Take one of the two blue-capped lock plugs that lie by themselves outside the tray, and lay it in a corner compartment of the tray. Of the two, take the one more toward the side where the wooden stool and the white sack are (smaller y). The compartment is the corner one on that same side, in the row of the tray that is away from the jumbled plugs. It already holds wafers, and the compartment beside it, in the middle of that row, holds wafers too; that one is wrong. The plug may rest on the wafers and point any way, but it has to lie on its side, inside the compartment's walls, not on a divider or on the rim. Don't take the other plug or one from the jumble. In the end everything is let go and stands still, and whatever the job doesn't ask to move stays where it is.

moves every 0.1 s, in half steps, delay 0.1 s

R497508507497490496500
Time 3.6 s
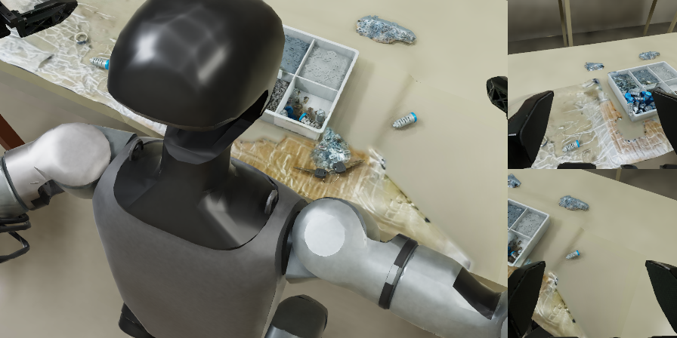C564 R569612328498562578600505499082e553604266 L437612367568527568572496430082e407619296

R494514511495480491500
R489524520492468485494
R485530524489462481494
R484534527489458479493
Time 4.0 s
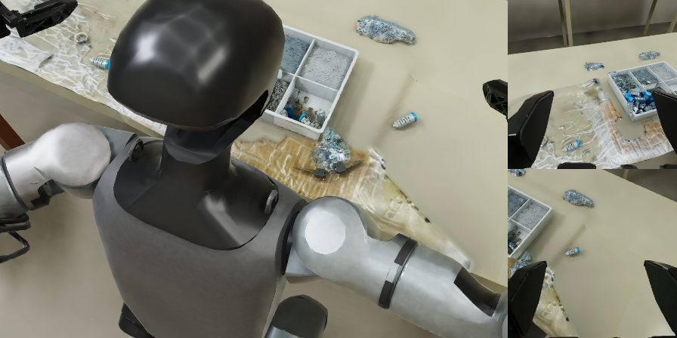C564 R568616331489566574599498516076e554603267 L437612367568527568572496430082e407619296

R484534527489456479500
R484532527489454479494
R484530527489456479500
R487530524491458481494
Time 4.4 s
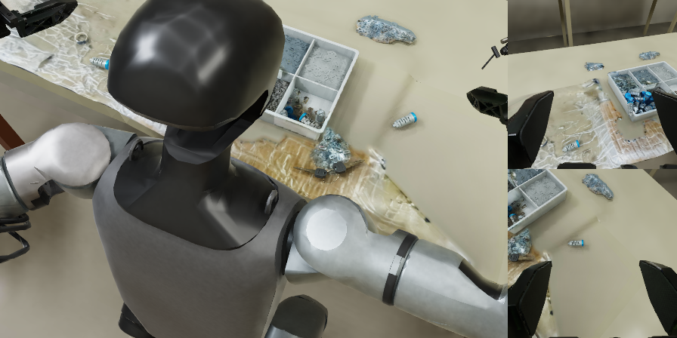C564 R565622336480573565591490540070e555603270 L437612367568527568572496430082e407619296

R487530524491458481500
R487530524491456481494
R485528524491456481500
R489528522491458481494
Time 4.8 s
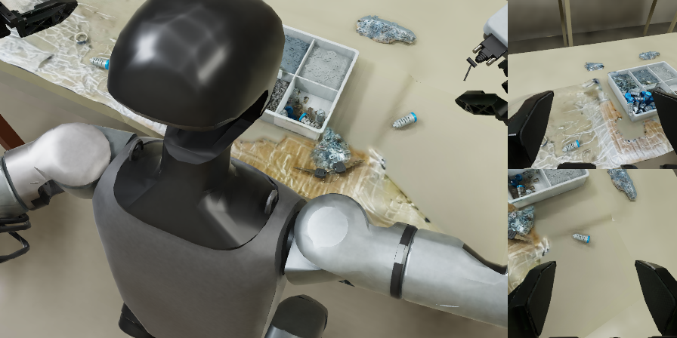C564 R563628340472580553576485563062e557602276 L437612367568527568572496430082e407619296

R489528522491458481500
R489528522493458481494
R489528522493458481500
R491526522493458481494
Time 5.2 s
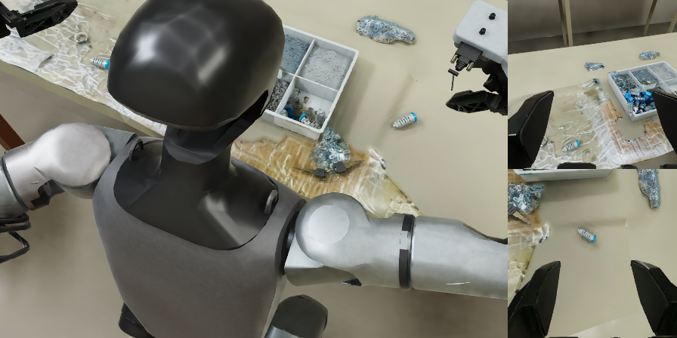C564 R560635345469587537551483584054e559602284 L437612367568527568572496430082e407619296

R491526522493458481495
R493526521493460481494
R493528519493460481500
R493528519491460481494
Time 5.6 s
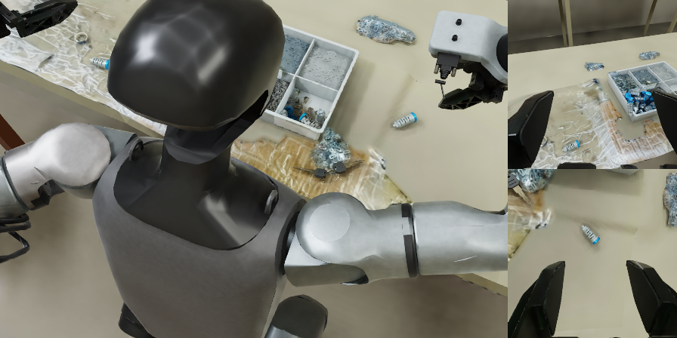C564 R559641348471592525529484594048e559603292 L437612367568527568572496430082e407619296

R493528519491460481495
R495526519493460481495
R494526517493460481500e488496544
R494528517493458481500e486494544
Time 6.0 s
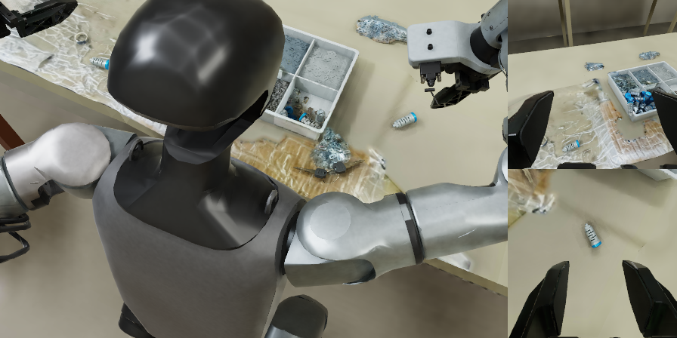C564 R557647351477597511502489599042e559605300 L437612367568527568572496430082e407619296

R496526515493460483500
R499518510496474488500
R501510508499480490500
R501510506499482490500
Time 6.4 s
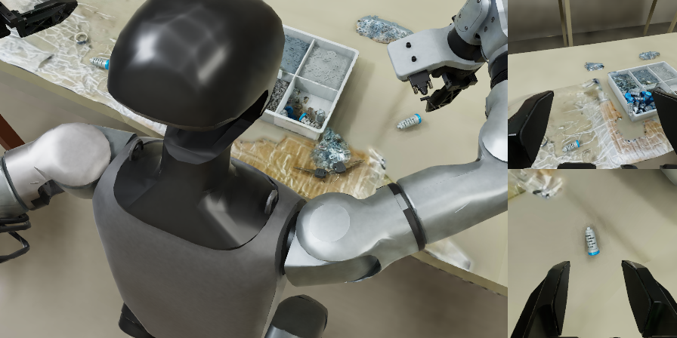C564 R556653353484599502482495598041e557605306 L437612367568527568572496430082e407619296

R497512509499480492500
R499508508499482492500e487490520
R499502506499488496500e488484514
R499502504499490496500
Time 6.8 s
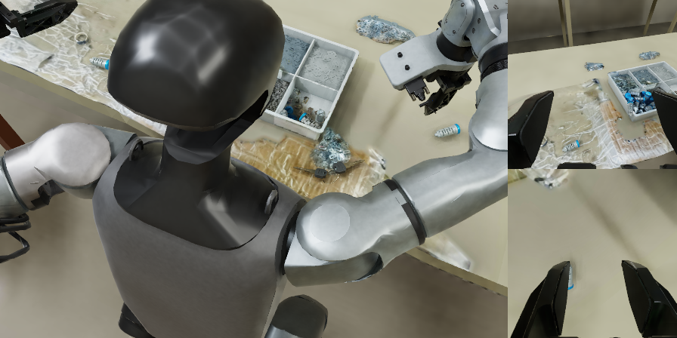C564 R556656354490599497470500595041e555606310 L437612367568527568572496430082e407619296

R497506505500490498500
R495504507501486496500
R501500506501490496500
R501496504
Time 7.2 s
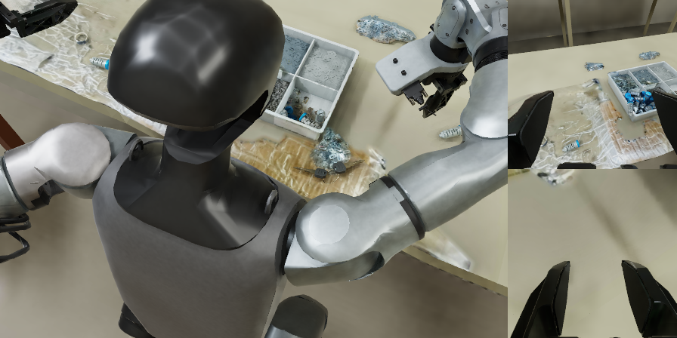C564 R555658354492600494463502593041e554605311 L437612367568527568572496430082e407619296

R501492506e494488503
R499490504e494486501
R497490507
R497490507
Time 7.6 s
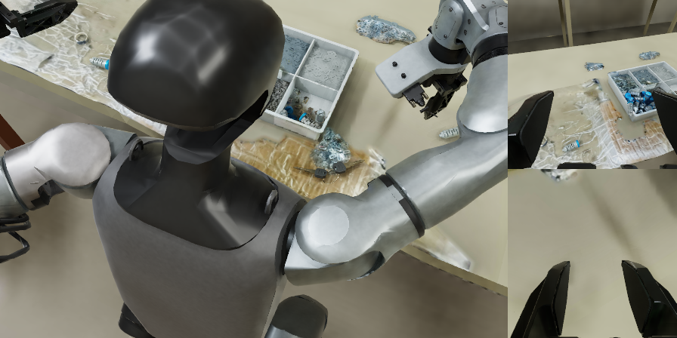C564 R556658354493600494462503593041e554605312 L437612367568527568572496430082e407619296

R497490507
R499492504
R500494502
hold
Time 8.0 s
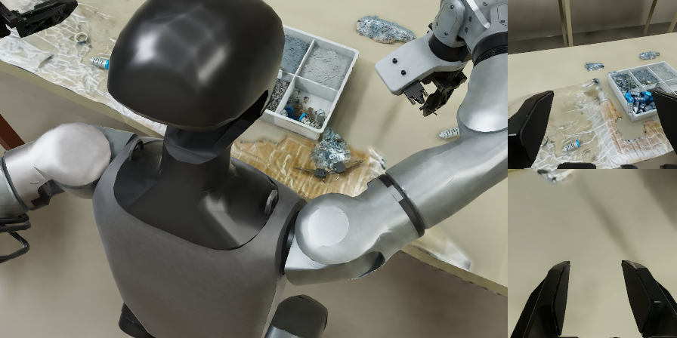C564 R555657354492600495463502593041e553604312 L437612367568527568572496430082e407619296

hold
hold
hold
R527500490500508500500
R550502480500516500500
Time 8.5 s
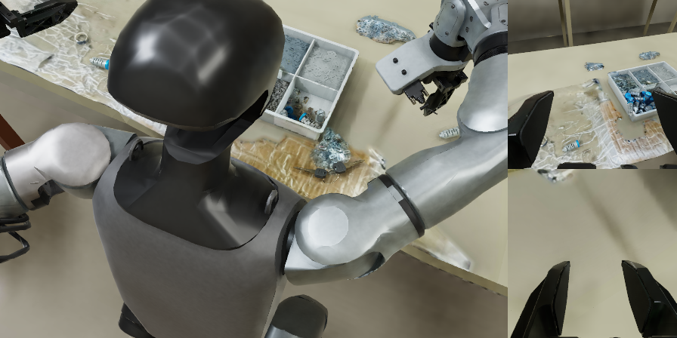C564 R558657354492600496465501594041e554605311 L437612367568527568572496430082e407619296

R559502477500518500500
R540504482498512500500
R530510485498510500500
R526514486498510500500
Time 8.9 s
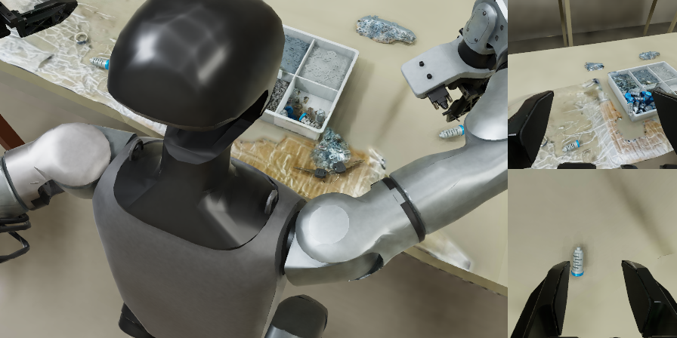C564 R565657351492600497473500596041e555606310 L437612367568527568572496430082e407619296

R528516486498510500500
R523514489498510500500e498500502
R519514489498508500500e499498504
R517512489498506498500
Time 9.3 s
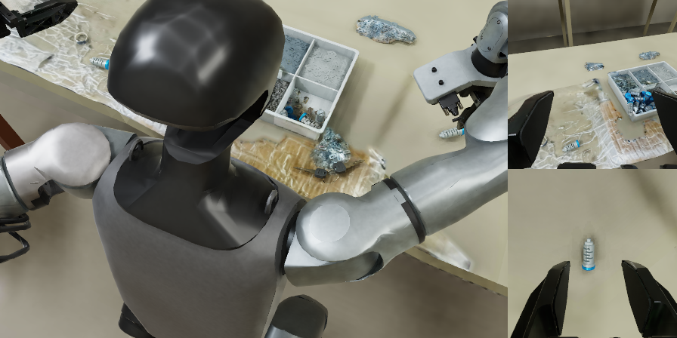C564 R569659349492600497478501598041e556607310 L437612367568527568572496430082e407619296

R517514489498506498500
R515512492498506500500
R515512490498506500500
R511508492
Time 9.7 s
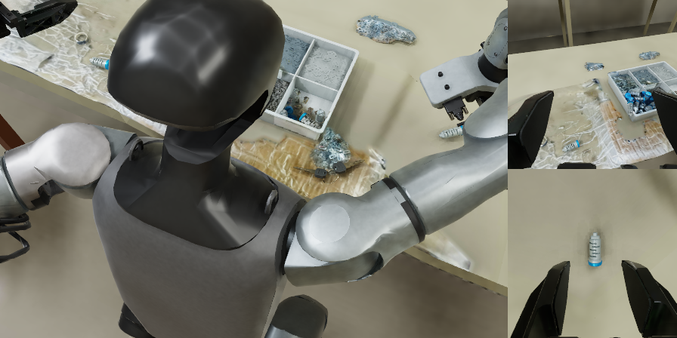C564 R571660348492600498481501598041e556607310 L437612367568527568572496430082e407619296

R505506495
R503506495
R499506496
R499506496
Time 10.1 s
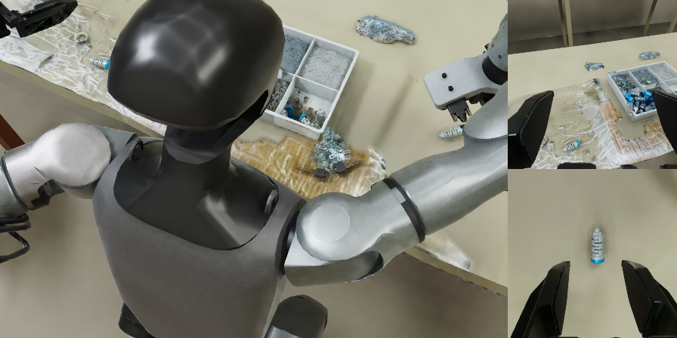C564 R572660348492600498481500598041e556608310 L437612367568527568572496430082e407619296

R499506496
R501504496
hold
hold
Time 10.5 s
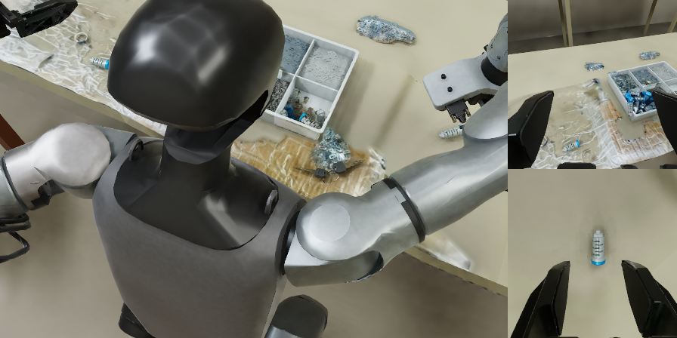C564 R572661347492600497481501598040e556609310 L437612367568527568572496430082e407619296

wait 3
R498516502500498500495
R499530506500498500495
R501534506
R505520503
R502514502502498498500
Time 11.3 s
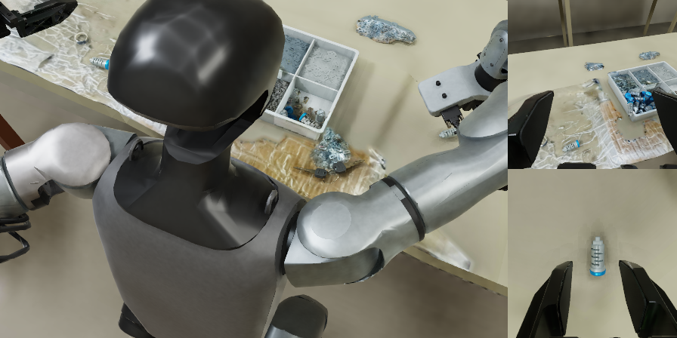C564 R571666348491600497481502598037e556611311 L437612367568527568572496430082e407619296

R502516502
R500520500
R500518498500496498500
R502516500
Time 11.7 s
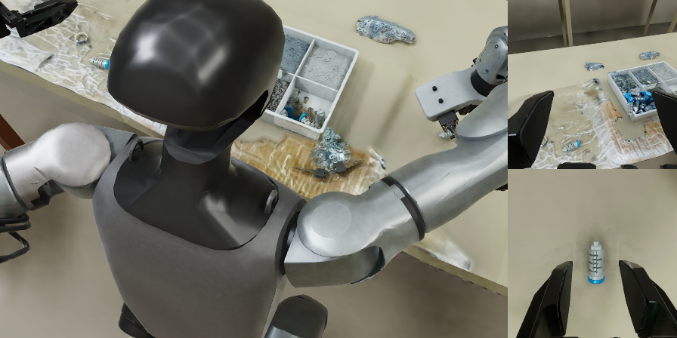C564 R571669349492600498480501598037e556612312 L437612367568527568572496430082e407619296

R500518498
R502516498
R502508498498498500464
R502502498498498500464
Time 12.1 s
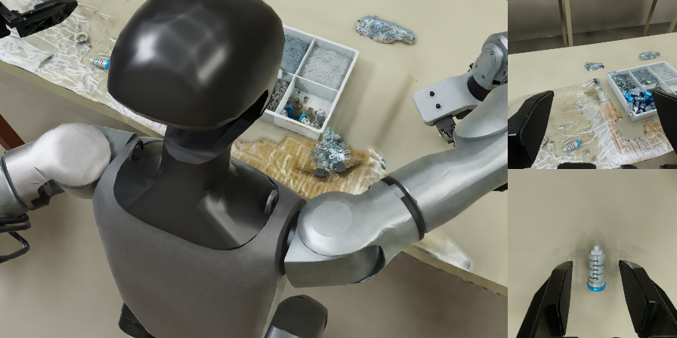C564 R571671348492600497479501598022e556613312 L437612367568528568572496430082e407619296

R502498500500498500479
R500498502502500500488
R500498502502500500488
R500498502500500500488
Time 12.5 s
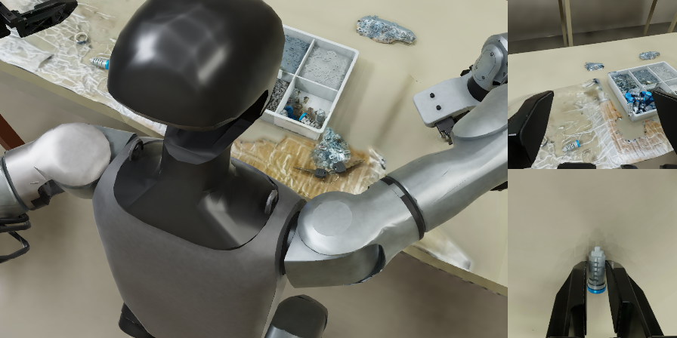C564 R571672348492600497479502598013e555613313 L437612367568528568572496430082e407619296

hold
hold
hold
hold
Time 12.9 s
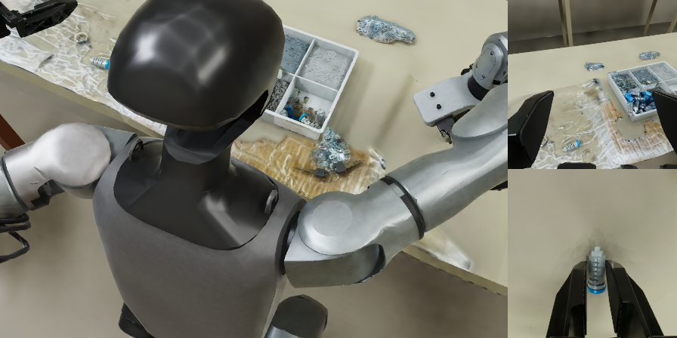C564 R571671349492600497478501598013e555613313 L437612367568528568572496430082e407619296

hold
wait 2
R492480503500502500490
R487458506500504500490
R461440520500514500490
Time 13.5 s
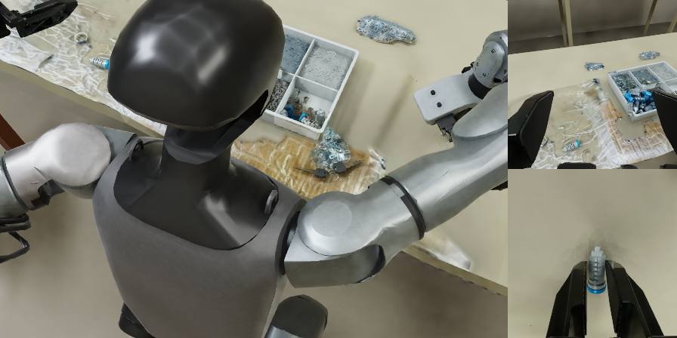C564 R570666350492600498481500598013e555609312 L437612367568528568572496430082e407619296

R438434529498524500490
R426450533496528501490
R427470529496528501490
R439480525496524501490
